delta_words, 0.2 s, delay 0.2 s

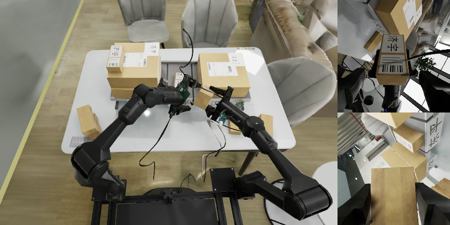R 165 649 449, -58 24 78, -36 78 -51, 60. L 87 585 404, 73 57 36, 38 -79 49, 83. Camera 954, -1 87 50, 100 1 0

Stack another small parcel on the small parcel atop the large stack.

R tipaway 0 close 11 L right 27 down 17 away 8 tipnear 1 cw 1 tipright 1 open 1
